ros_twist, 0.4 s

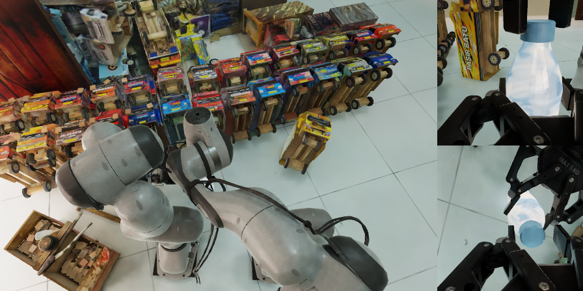R 227 91 264, 0 1 -100, 78 63 0, 50. L 228 83 190, 9 -99 -8, -100 -9 -1, 60. Camera -155 21 1142, 48 2 -88, 4 -100 0

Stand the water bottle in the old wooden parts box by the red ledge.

right_twist: {linear: {x: 0.007, y: -0.024, z: 0.101}, angular: {x: 0.00, y: -0.01, z: 0.00}}
right_gripper: {position: 0.050}
left_twist: {linear: {x: 0.000, y: -0.001, z: 0.015}, angular: {x: 0.00, y: 0.01, z: 0.01}}
left_gripper: {position: 0.021}
